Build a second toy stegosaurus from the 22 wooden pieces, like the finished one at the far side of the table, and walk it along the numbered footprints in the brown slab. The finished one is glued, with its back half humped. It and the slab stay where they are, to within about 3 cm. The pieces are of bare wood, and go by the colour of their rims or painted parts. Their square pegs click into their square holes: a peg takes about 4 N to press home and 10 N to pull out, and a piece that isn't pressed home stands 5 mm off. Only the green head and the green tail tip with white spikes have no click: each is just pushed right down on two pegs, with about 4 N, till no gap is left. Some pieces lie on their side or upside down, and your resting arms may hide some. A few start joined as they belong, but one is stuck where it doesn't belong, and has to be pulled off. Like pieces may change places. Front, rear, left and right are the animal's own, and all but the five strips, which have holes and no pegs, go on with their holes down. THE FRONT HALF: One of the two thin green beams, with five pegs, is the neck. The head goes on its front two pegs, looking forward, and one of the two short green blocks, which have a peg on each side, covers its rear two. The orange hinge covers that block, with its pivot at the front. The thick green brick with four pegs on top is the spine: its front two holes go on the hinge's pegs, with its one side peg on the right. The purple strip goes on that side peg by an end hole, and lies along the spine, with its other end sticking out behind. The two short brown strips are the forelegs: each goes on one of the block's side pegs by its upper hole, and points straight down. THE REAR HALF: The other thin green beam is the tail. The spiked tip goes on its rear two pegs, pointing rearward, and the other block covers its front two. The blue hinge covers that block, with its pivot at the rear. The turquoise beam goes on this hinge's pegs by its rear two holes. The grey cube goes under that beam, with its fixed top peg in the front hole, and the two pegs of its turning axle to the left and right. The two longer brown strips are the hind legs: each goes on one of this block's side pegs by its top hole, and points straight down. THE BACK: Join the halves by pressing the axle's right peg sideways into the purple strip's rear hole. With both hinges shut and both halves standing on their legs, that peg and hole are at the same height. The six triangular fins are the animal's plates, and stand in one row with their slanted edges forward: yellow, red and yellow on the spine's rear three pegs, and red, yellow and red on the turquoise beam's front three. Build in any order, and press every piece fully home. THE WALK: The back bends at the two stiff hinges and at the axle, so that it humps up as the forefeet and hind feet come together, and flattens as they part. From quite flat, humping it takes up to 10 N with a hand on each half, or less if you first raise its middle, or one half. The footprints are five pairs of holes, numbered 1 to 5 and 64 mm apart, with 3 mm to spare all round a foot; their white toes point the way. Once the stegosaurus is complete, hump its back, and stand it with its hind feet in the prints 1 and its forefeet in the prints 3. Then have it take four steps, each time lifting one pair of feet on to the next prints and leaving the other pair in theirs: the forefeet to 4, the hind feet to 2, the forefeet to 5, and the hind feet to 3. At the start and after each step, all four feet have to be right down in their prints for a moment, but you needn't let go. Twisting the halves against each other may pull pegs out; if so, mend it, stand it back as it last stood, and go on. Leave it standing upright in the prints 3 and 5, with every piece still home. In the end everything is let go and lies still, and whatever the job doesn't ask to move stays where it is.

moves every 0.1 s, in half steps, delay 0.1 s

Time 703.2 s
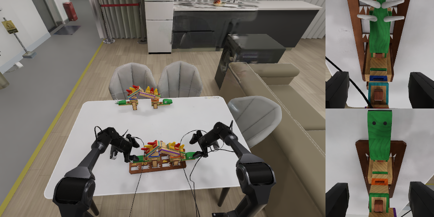C546 R542694353451587500509505401065 L465689345549587506488500599065

hold
hold
hold
hold
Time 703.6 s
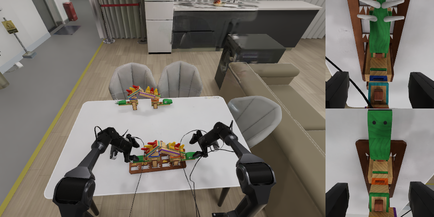C546 R542694353451587500509505401065 L465689345549587506488500599065

hold
hold
hold
hold
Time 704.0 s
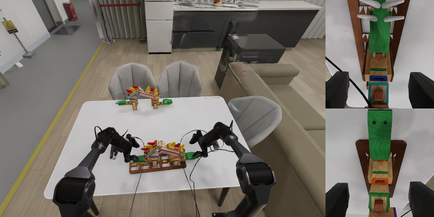C546 R542694353451587500509505401065 L465689345549587506488500599065

done
